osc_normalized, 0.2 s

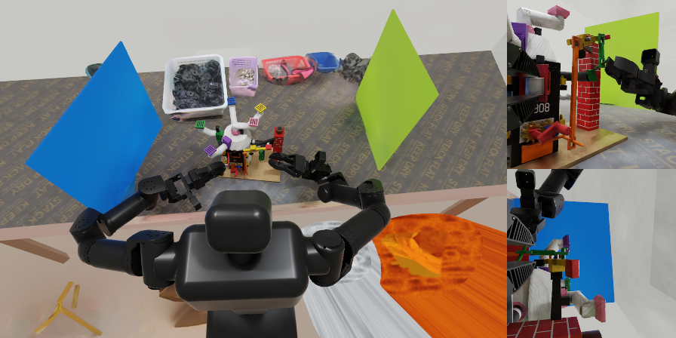R 441 -117 176, 12 94 32, 99 -13 -1, 17. L 442 96 128, 48 -88 -1, -2 0 -100, 21. Camera -167 -34 1178, 49 0 -87, -3 -100 -1

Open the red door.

[0.000, 0.000, 0.000, 0.000, 0.000, 0.000, 0.62, 0.007, 0.015, 0.001, 0.000, 0.002, -0.019, 0.61]
